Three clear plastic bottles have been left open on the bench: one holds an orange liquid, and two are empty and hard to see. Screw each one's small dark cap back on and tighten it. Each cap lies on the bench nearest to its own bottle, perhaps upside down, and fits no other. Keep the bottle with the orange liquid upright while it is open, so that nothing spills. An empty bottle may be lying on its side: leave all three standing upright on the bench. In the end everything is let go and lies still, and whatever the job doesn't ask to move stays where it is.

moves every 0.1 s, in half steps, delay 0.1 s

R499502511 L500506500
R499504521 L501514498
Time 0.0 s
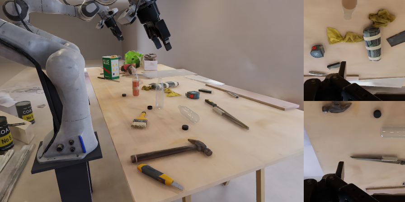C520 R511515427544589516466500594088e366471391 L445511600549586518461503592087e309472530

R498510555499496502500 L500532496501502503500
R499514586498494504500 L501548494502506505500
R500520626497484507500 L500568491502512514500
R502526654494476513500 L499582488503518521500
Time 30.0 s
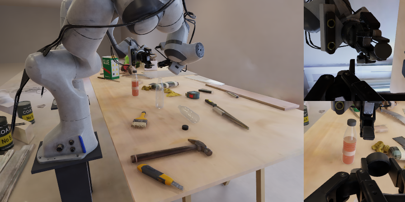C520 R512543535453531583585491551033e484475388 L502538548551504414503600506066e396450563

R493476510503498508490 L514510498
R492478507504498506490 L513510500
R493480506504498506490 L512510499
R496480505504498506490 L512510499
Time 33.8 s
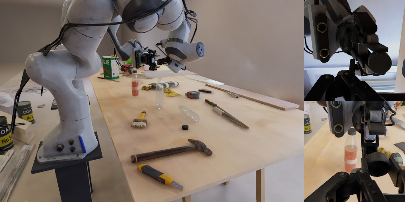C520 R511540536452528583586494551033e484474390 L511539536551501414505600504066e400451560

L513504486
L510504494
L506504496
L506504496
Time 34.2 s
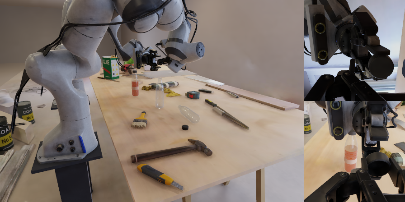C520 R511540536452528583586494551033e484474390 L512539535551501414505600504066e401451559

L506504496
L506504496503498504493
L506504496503498504493
L504502497501498503491
hold
L503500499501498503495
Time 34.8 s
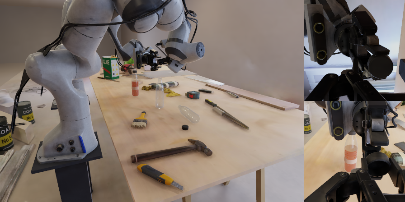C520 R511540536452528583586494551033e484474390 L512539535551502414505600505055e401451559

hold
L503502499501498503494
hold
L501500498501498503492
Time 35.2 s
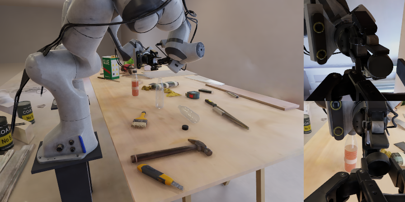C520 R511540536452528583586494551033e484474390 L512539535552502414505600505048e401451559

hold
L501500498501498503460
L501500498501498503460
L501500498501498503460
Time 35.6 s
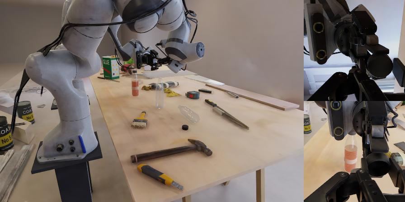C520 R511540536452528583586494551033e484474390 L512540535552502414505600506037e401451559

L500496496499500502468
R500500500500498500533 L499496497499500502468
R498500499500498500533 L499496497499500502468
R498500499500498500533 L499496497
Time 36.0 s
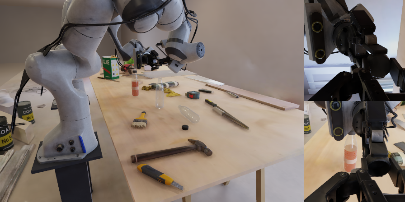C520 R511540536452528583586494551040e484474389 L512540535552503415504600506033e401451559

R498500499500498500525 L498496499
R502498496500498500516 L498496504
R503498495500498500506 L497496507
R512492479 L492496516
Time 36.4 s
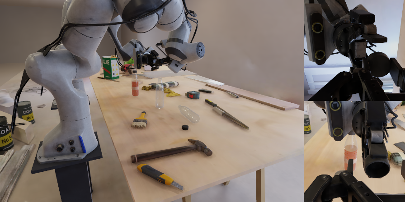C520 R511540536452528583586494551065e483474389 L512540534552503414504600505033e401451559

R521488466 L486496524
R534494447512490475500 L483494532506500516490
R542500436524482449500 L477492534510500531490
R542514434536470420500 L479490525517496552490
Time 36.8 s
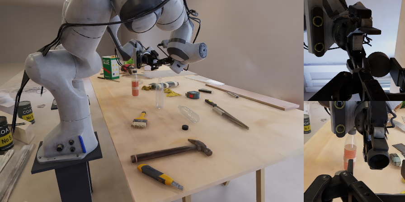C520 R514540530452528583583484553065e483475386 L512541538553507415497600507033e399450559

R541522437546462402500 L482482518524494567490
R536530446553456392506 L485476508528488575490
R536536453557452390506 L486476502529484578490
R533542458559450389510 L487482498531476579490
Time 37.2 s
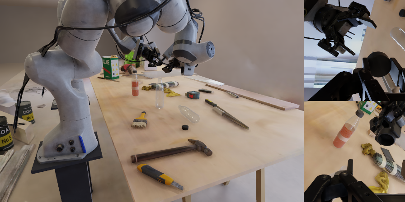C520 R519545520452534581549434557071e483479380 L512541540549537421460590518033e389447558

R532548460559448389505 L487492498532472577490
R530552465561448390510 L489500499536468574490
R528556469561446390506 L491506500536464573490
R525558476561446390510 L494512499538460569490
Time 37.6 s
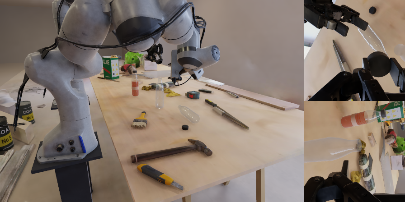C520 R522552514451538578495409541080e485486375 L511540540540564435429566522033e382445557

R524560483563444390506 L494514499540456565490
R520562492563442390505 L495518497543452563490
R517562497563442390500 L496522500545448559490
R511562505565440391500 L499526502549446556490
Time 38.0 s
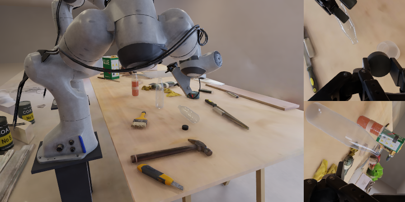C520 R523562510449543575438421503088e488497370 L510540538526587458407534513033e381445554

R508560511565440391500 L499532502549444554490
R504558520562442397500 L499536502549446550490
R500556529560444402500 L500538504551448546490
R489552546545460428500 L503550504539464534490
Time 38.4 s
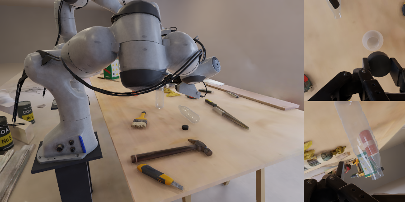C520 R522573510449547572414475455088e491510368 L509544535509599488401508486033e387446551

R481550564532474451500 L506562501526478524490
R481540564518488471500 L506560507515490516490
R484532557510496483500 L500552513512496512490
R495518538504500486500 L500530520509500509490
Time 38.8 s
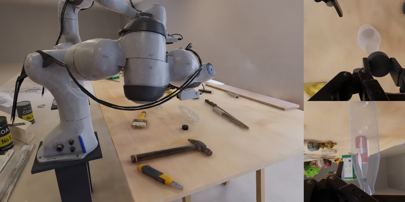C520 R517579517448547572418495444088e493517369 L510552531502600497403502477033e394449548

R506510520503502488500e507492514 L500514520508500506490
R511506510502502490500 L500506520507502503490
R513506506500502491500 L498504519507502503490
R511504505499504493500 L495504520507502503490
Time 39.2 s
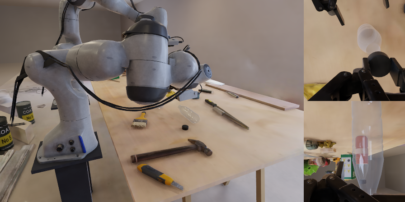C520 R517580519449547572418497443088e494518371 L510553531502600497403501476033e396449548

R511504505499504493500 L495506520507502503490
R511504505499504493500 L495506520507502503490
R511504505499504493500 L495506520507502503490
R511504505499502493500 L495506520507504503490
R508504506499502493500 L495506520507504503490
R508504506499502493500 L496504518506502505490
R508504506499502493500 L495504515505502504490
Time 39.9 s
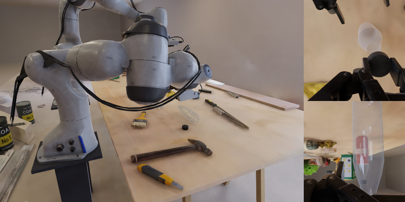C520 R517580519449547572418497443088e494518371 L511553532502600498403501477033e396449548

R508504506499502493500 L495504515505502504490
R508504506499502493500 L495504515505502504490
R506504505498502495500 L495504515505502504490
R505504503 L495504515505502504490
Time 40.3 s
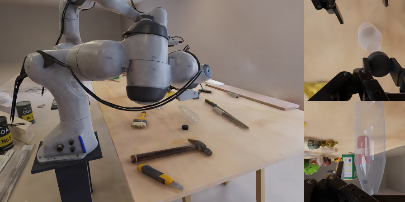C520 R518580519450547573417499444088e494518371 L511553532502600498403501477033e396449548

R502504501 L495504515505502504490
R503504499 L494504513505502504490
L495504511
L497502507
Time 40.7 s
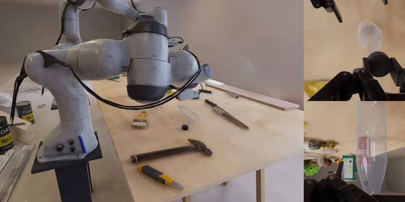C520 R518580520450547573417499444088e495517372 L510553533501600500403501478033e396449548

L497500505
L497500505
L498500504
hold
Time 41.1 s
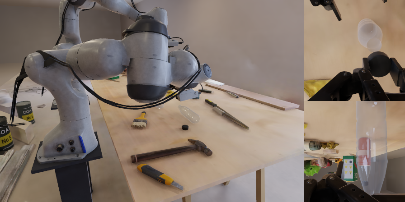C520 R518580520451548573417499444088e495517372 L510553534501600500403501478033e397449548

hold
hold
hold
hold
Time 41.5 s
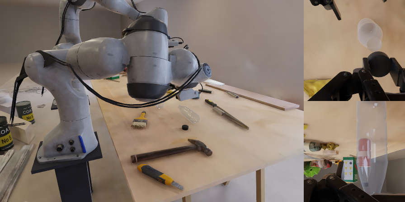C520 R518580520451549572417500444088e495516372 L510553534500600500403500478033e397449548

hold
hold
hold
hold
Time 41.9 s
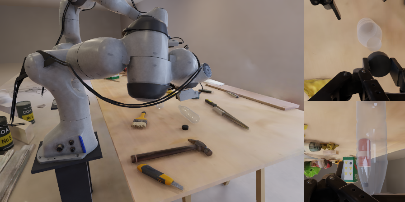C520 R518580520451548572417499444088e495516373 L510553534500600500403500478033e397450548

R497504507
R491510514
R481522531
R471530546
R465536556
R463536560
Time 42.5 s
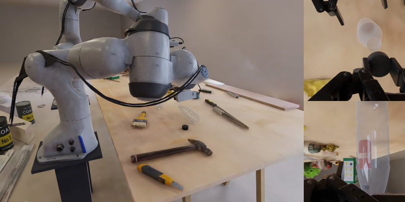C520 R515584524451549572417499444088e497517376 L510553534500600500403500478033e397450548

R470530550e519510540
R477522540e514508531
R486514524
R493508514
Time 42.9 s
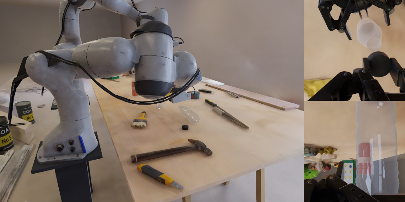C520 R510588531451549572417499444088e499518381 L510553534500600500403500478033e397450548

R499504506
hold
R501500503502500501493
R501500503502500501493
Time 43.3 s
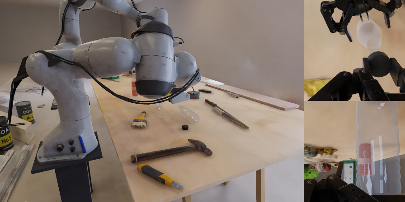C520 R510589532451549572417499444086e499518382 L510553534500600500403500478033e397450548

R501498503502500501489e502496505
R499498502502498501495e502494505
R499500502500498500490
R499500502498498499495
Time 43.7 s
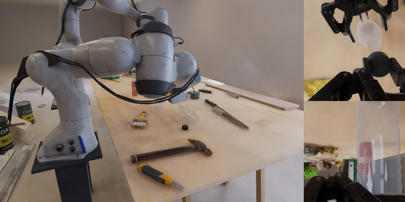C520 R510589532451548573417500444074e499517382 L510553534500600500403500478033e397450548

R499502502498498499490
R499502502498498499495
R499502502498498499460
R499502502500500500460
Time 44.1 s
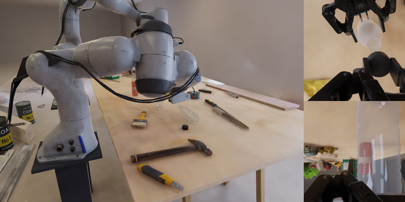C520 R510589532451548573417500444064e499517382 L510553534500600500403500478033e397450548

R498502504500500500460
R496502503500498500460
R496502503500498500460
R496502503500498500460
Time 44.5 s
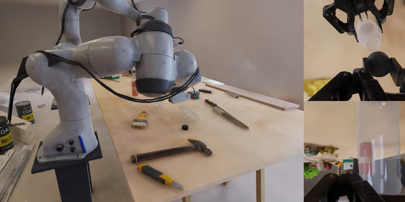C520 R510589532451548573417500445053e499517382 L510553534500600500403500478033e397450548

R496502503500498500460
R496502503
R496502503
R496502503
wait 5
L498504499
L499510497
L501520494
L502532490
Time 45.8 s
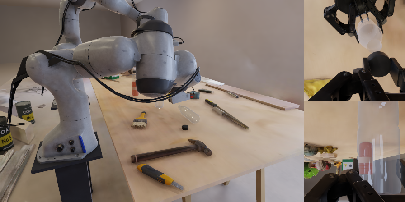C520 R510589532451548573417500444053e500517382 L510554534500600500403500478032e398450547

L504540486
L505544485
L509540486
L508534488
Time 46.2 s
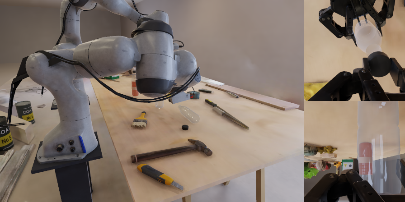C520 R510589532451548573417500444053e500517383 L510559533498600501402498479032e400451547

L506530492
L503530493497496496490
L503532493497496496490
L503536493498496495490
